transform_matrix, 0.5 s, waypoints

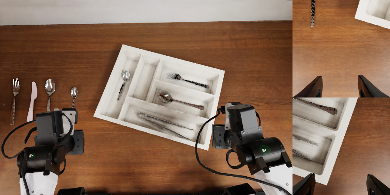R 212 -218 156, 42 0 -91, 1 -100 0, 58. L 203 257 145, 39 -3 -92, -1 -100 3, 40. Camera 32 29 912, 37 0 -93, -2 -100 0
right matrix: 0.906 0.012 0.422 0.212 0.013 -1.000 0.001 -0.218 0.422 0.005 -0.906 0.156; gripper: 0.058
left matrix: 0.920 -0.007 0.392 0.203 0.004 -1.000 -0.026 0.257 0.392 0.026 -0.920 0.145; gripper: 0.040

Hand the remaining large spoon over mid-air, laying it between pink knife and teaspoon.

right matrix: 0.907 0.014 0.420 0.212 0.017 -1.000 -0.003 -0.219 0.420 0.010 -0.908 0.155
left matrix: 0.906 0.014 0.423 0.206 0.012 -1.000 0.008 0.261 0.423 -0.002 -0.906 0.158; gripper: 0.041
